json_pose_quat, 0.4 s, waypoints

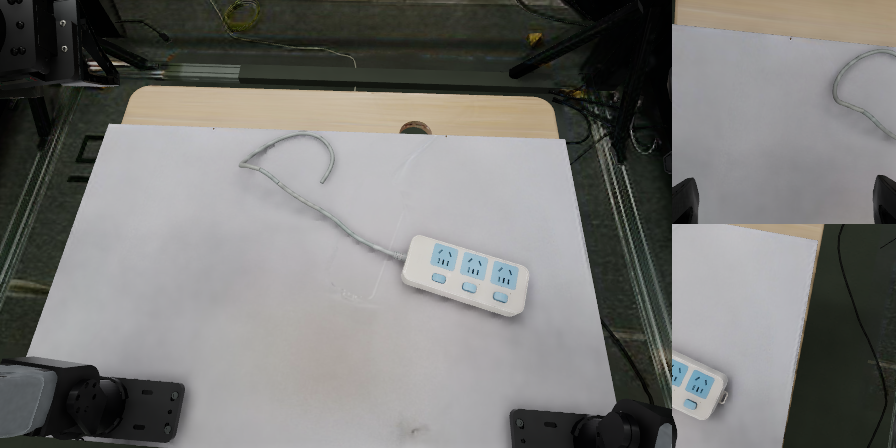R 257 -327 265, 40 7 -91, 20 -98 1, 98. L 305 284 274, 37 -6 -93, 10 -99 10, 81. Camera 53 -5 558, 37 6 -93, 7 -100 -3
{"right": {"position": [0.257, -0.327, 0.265], "rotation": [0.017, -0.973, -0.101, -0.209], "gripper": 0.098}, "left": {"position": [0.305, 0.284, 0.274], "rotation": [0.042, 0.980, 0.059, 0.185], "gripper": 0.081}}

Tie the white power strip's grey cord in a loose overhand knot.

{"right": {"position": [0.243, -0.288, 0.231], "rotation": [0.047, -0.946, -0.250, -0.201]}, "left": {"position": [0.339, 0.230, 0.232], "rotation": [0.062, 0.975, 0.166, 0.133], "gripper": 0.071}}
